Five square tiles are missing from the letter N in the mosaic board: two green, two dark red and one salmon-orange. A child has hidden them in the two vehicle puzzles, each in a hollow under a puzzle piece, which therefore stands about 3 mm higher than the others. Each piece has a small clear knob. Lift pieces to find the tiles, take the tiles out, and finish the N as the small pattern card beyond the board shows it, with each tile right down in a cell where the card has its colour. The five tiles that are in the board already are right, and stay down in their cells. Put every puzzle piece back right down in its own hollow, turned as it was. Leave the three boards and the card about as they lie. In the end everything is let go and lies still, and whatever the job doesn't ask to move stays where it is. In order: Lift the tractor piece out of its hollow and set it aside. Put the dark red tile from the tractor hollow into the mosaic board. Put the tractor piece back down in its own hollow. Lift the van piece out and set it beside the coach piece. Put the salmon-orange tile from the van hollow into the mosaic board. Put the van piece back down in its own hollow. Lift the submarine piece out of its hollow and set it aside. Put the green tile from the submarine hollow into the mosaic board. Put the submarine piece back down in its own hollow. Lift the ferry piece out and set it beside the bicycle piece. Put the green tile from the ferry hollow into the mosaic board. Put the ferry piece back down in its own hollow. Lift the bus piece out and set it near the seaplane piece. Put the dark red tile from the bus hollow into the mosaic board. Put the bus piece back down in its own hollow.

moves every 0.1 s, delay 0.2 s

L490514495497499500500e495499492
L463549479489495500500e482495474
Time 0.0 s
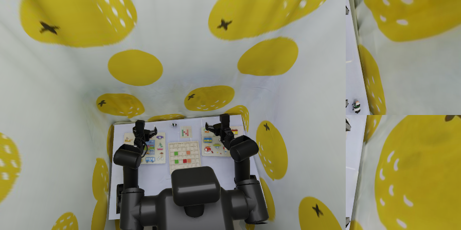C565 R557759360481557580598503521106e585756251 L451763355510560579599500488107e435757240

L430583456481491501500e467488454
L407595437478488502500e460480444
L409580433480489502500e463475449
L435550449486492502500e475480467
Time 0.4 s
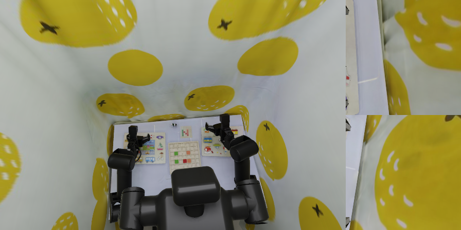C565 R557759360481557580598503521106e585756251 L428789341502575566600499498107e427753230

L470520476494496501500e489491486
L494505494
hold
hold
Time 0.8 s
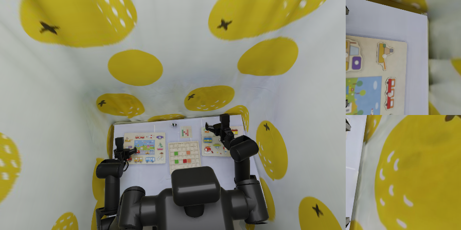C565 R557759360481557580598503521106e585756251 L412801328497582557600501505107e419748220

hold
L500501500500500500483
L499502500500500500483
L499504500500500500466
L499504500500500500476
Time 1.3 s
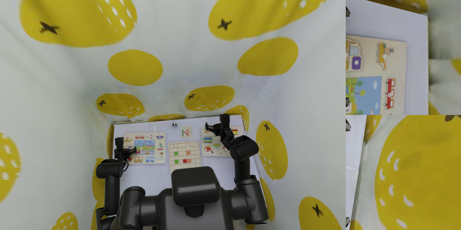C565 R557759360481557580598503521106e585756251 L412801328497582557600500505093e419748220

L499505500500500500464
L499504500500500500476
L499506499499501500465
L499506500499501500477
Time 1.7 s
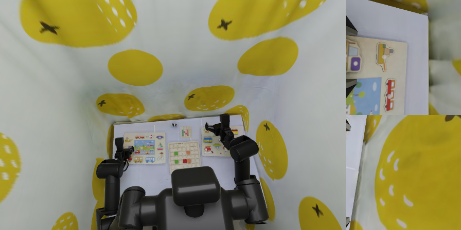C565 R557759360481557580598503521106e585756251 L411803329497582557600500505052e419748220

L498508500500500500478
L499509500500500500489
L500507499500500500488
L501504499500500500492
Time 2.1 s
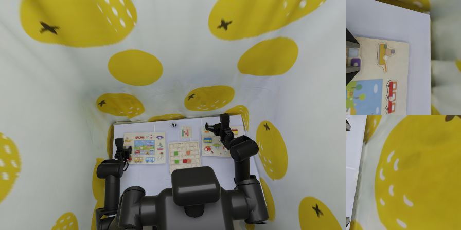C565 R557759360481557580598503521106e585756251 L411806329497582557600500505022e419748219

L500502499500500500484
L500501499499500500488
L500501499499500500494
hold
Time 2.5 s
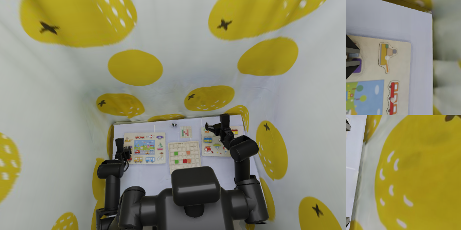C565 R557759360481557580598503521106e585756251 L411807329497582557600500505007e419748219

hold
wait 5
L500495500500500500495
L500489500500500500495
L503481501501500501495
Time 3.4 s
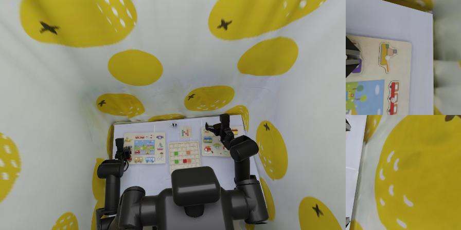C565 R557759360481557580598503521106e585756251 L411806328497583556600500505007e419748220

L506477502502500501505
L515483501
L521490500
L531496498
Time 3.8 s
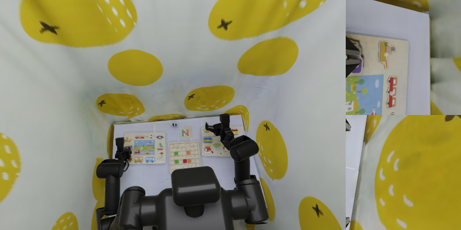C565 R557759360481557580598503521106e585756251 L414800328496582557600501505007e421749219

L536497498
L532502498
L524507499e504501497
L513510500e495497497
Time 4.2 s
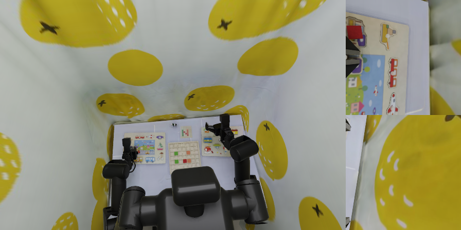C565 R557759360481557580598503521106e585756251 L427800327497582557600501505007e426751218

L505513499
L500508499
L500503499
hold
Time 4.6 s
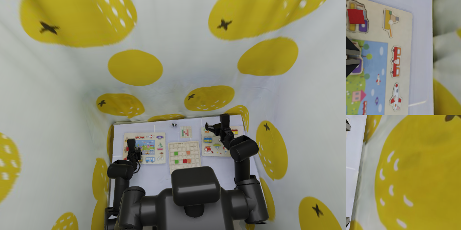C565 R557759360481557580598503521106e585756251 L429804326497582557600501505007e426751218

hold
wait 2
L500502501
L500504501
L500506500
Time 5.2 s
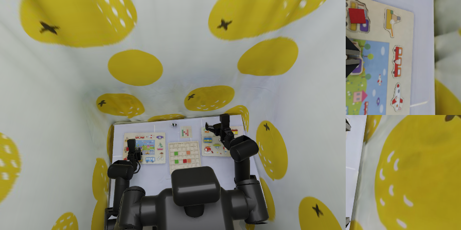C565 R557759360481557580598503521106e585756251 L429804326497582557600501505007e426751217

L500506499
L500504499
L500503499
L500501500500500500515
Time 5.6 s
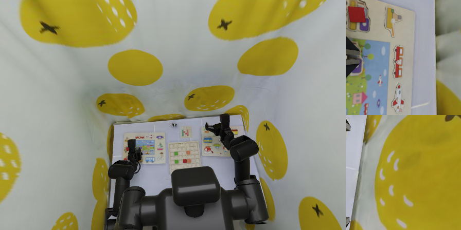C565 R557759360481557580598503521106e585756251 L429806326497582557600501505007e426751217

L500501500499500500515
L500500500499500500511
L500498501
L499491501501500500513
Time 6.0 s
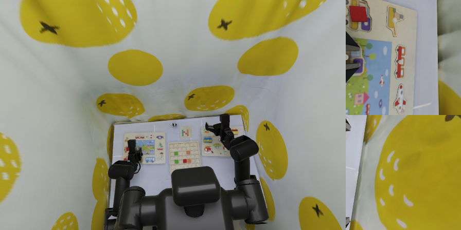C565 R557759360481557580598503521106e585756251 L429807326497582556600501505020e426751217

L499484502501500500513
L488484503500499500521
L479486506501499500514
L465491510501500501519e476490507
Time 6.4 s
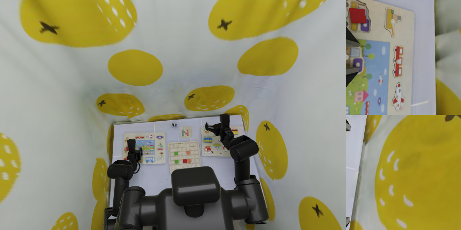C565 R557759360481557580598503521106e585756251 L428803326497583556600500504036e424750218

L457497510500500500513e470486508
L461498509500499501512
L473499507500499501506
L488499504
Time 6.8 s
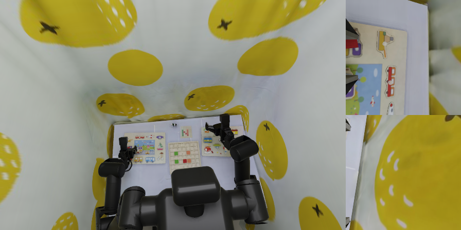C565 R557759360481557580598503521106e585756251 L413801329497583556600501505057e417747220

L494498502
L499498501
L500499501
L500499501
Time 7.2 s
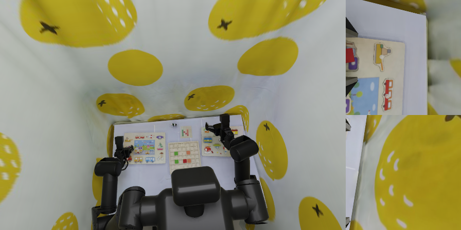C565 R557759360481557580598503521106e585756251 L411801330496582557600501505058e417747221

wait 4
L499503501502497500493
L499507501503494500493
L499515497502490500480
L499519497503488500484
L500519497502492500486
L501517497500496500494
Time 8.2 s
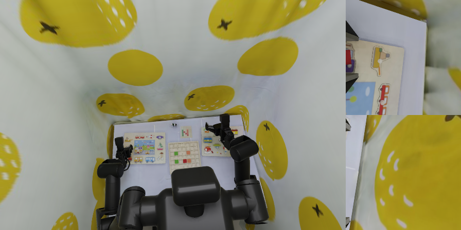C565 R557759360481557580598503521106e585756251 L410805331489579560598501517040e421749219

L500509498
L501504499
L500501500500500500483
L500501499500500500483
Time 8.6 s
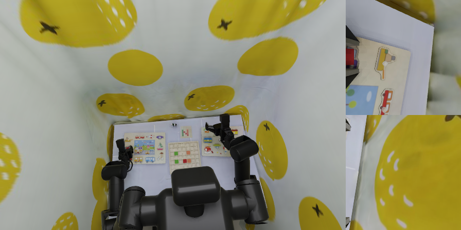C565 R557759360481557580598503521106e585756251 L410809330487579560598501521035e424750218

L500501499500500500488
L500501499500500500495
L500501499500500500495
L500501499499500500494
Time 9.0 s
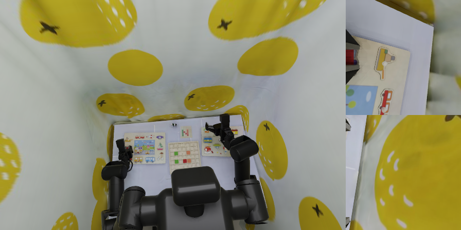C565 R557759360481557580598503521106e585756251 L410809330487579560598500521024e424750218

L500501499499500500504
hold
hold
hold
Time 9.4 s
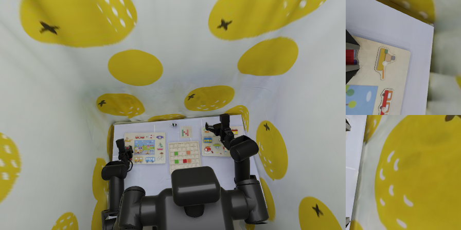C565 R557759360481557580598503521106e585756251 L410809330487579560598500521024e424750218

L500494499
L500488499
L503480500
L507477500
L518484499500501499500
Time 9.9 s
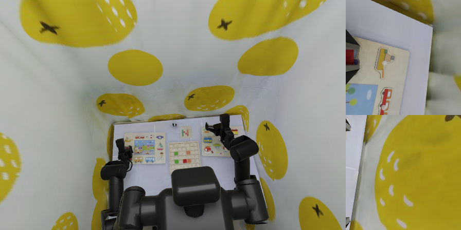C565 R557759360481557580598503521106e585756251 L411805329487580559598501520024e425750218

L526492497499502499500
L544498493497502498500
L557499491496503497500
L569499490496504496500e523508501
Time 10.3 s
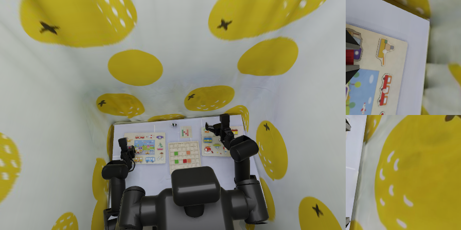C565 R557759360481557580598503521106e585756251 L421801327488581557598501519024e429752219

L571499490496504497500e523507501
L573500489496505497500
L574499489496505496500
L574499489496504496500
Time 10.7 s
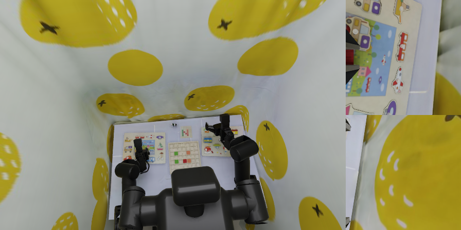C565 R557759360481557580598503521106e585756251 L448801323494585552599498514024e441755220

L574499489496504496500e530504504
L575499488495504496500e526502505
L573501488495504496500
L567500490496504496500
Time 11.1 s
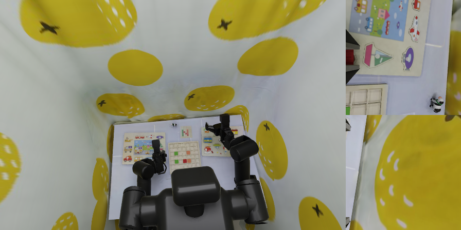C565 R557759360481557580598503521106e585756251 L477801318500589546599495510024e454758221

L559500490496504497500
L544502492497503498500
L534505494498502498500
L518510497e489502507
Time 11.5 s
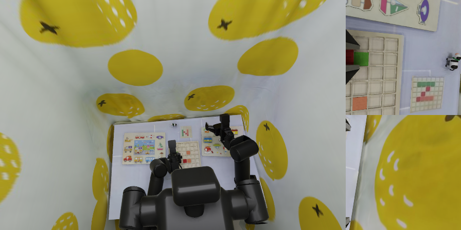C565 R557759360481557580598503521106e585756251 L500802315506591541599491506024e458758225

L509513499e481502508
L500510500
L501503500
hold
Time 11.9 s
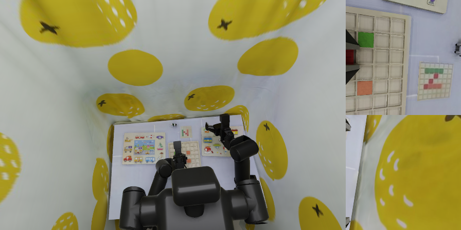C565 R557759360481557580598503521106e585756251 L504806314507591540599490506024e456759227

hold
L501504500
L500508501
L498506501e483501508
L498502501e480501511
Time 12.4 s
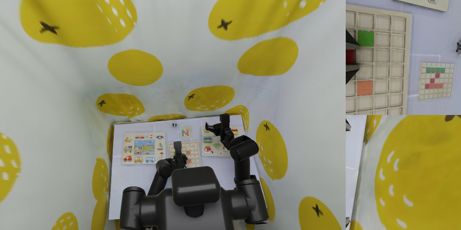C565 R557759360481557580598503521106e585756251 L505807314507591540599490506024e453759228

L497501503
L498500503
L498500502
Le492500505
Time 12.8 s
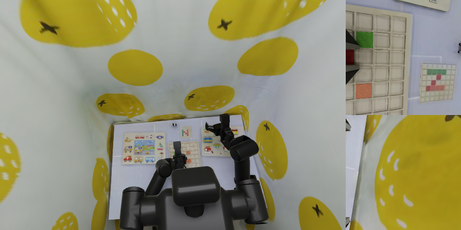C565 R557759360481557580598503521106e585756251 L504808315507591540599490505024e449759230

Le492500505
hold
hold
hold
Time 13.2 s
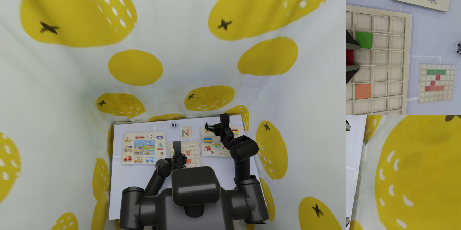C565 R557759360481557580598503521106e585756251 L504808315507591540599490505024e447759231

L499500500500500500514
L499499500500500500512
L500499500500500500509
L500498501e489499508
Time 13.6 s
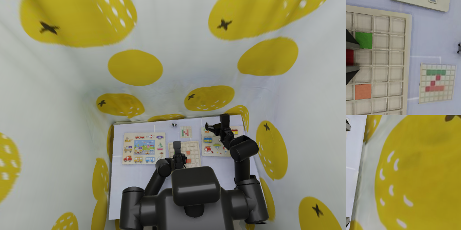C565 R557759360481557580598503521106e585756251 L504808315507591540599490505034e446759232

L500493501500500500513e488499510
L500488501501501501513
L502484500501501500521
L501484500500500500515
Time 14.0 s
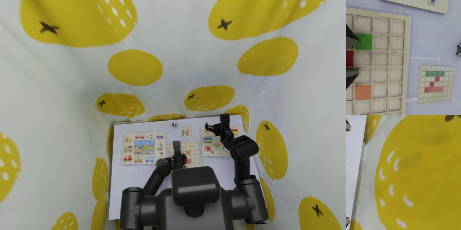C565 R557759360481557580598503521106e585756251 L503805315507591540599490506045e444759234

L501490501500500500509
L501496501e496500504
Le494499503
hold
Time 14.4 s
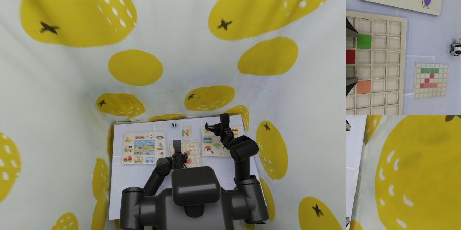C565 R557759360481557580598503521106e585756251 L504802315507591540599490505059e444759234

hold
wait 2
L495499501500498500500
L489499502501497500500
L473500504502494501500
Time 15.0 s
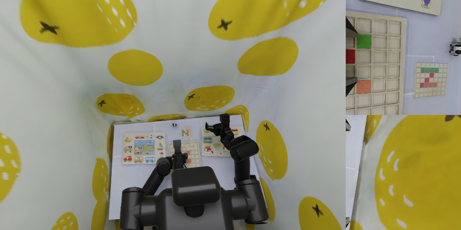C565 R557759360481557580598503521106e585756251 L503801315506591541599490506059e442758234

L461501505502491502500
L447501507502488504500
L440500508503486504500
L435500509504485504500
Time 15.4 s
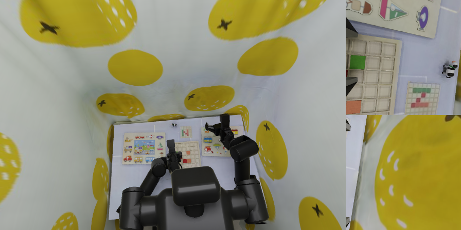C565 R557759360481557580598503521106e585756251 L489801317499590543598493517059e437757231

L435500508504485504500
L434500508503485504500
L434500508503485504500
L434500509503485504500e495495486
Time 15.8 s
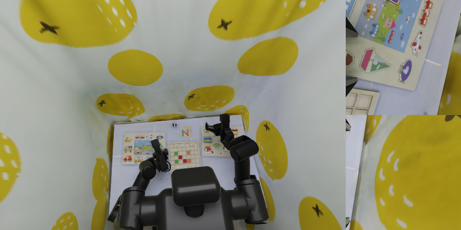C565 R557759360481557580598503521106e585756251 L463801321484587546593497537059e429754225

L435501508503485505500e500497488
L444501506503487504500
L452501505503489503500
L467501503502493502500
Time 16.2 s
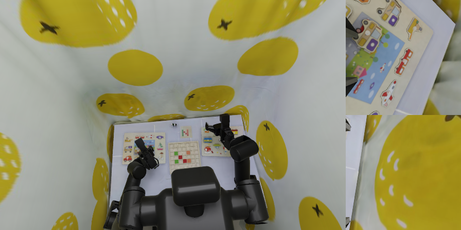C565 R557759360481557580598503521106e585756251 L436801325469583546583500556059e426752221

L479501501501495501500
L491501500e505502499
L496501499e505502499
L500502499
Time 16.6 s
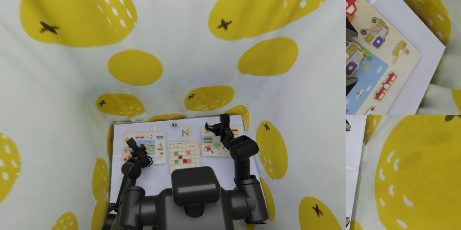C565 R557759360481557580598503521106e585756251 L428800326465582545579500561059e425751221

hold
hold
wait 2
L501507500499500500474
L501512500499500500474
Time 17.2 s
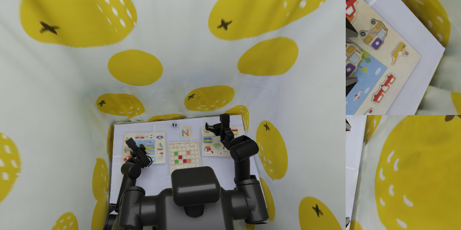C565 R557759360481557580598503521106e585756251 L428801326465582545579500562059e426751220

L501513501500500500470
L500513502500500500484
L501508501500500500485
L501503501500500500492
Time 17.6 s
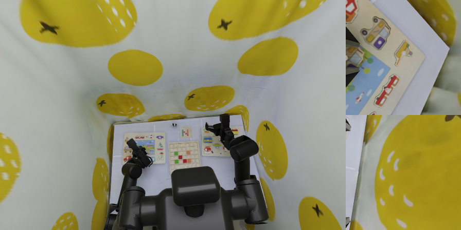C565 R557759360481557580598503521106e585756251 L428806326465582544579501561024e427752221

L501500501501500500485
L500499501501500500488
L500499500500500500493
hold
